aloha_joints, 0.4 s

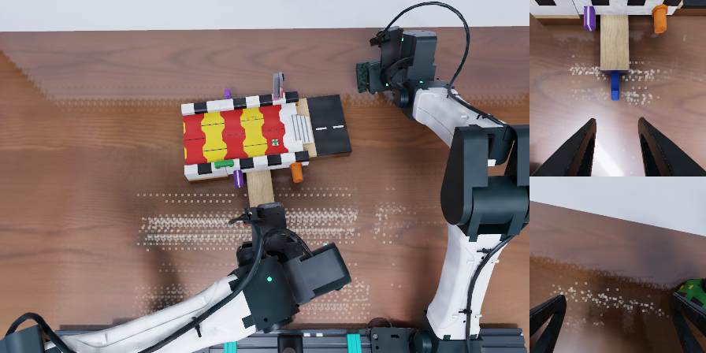R joints 2 132 92 1 -8 -10, 610 -214 63, 77 15 -62, 24 -97 5, 91. L joints -69 80 58 -58 -28 -72, 172 39 135, 51 5 -86, 12 -99 1, 39. Camera 54 30 794, 35 2 -93, 0 -100 -2
[-1.207, 1.404, 1.010, -1.007, -0.488, -1.265, 0.43, 0.042, 2.313, 1.610, 0.022, -0.138, -0.170, 1.00]

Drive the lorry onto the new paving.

[-1.207, 1.404, 1.010, -1.007, -0.487, -1.265, 0.44, 0.059, 2.239, 1.510, 0.141, 0.205, 0.069, 1.00]
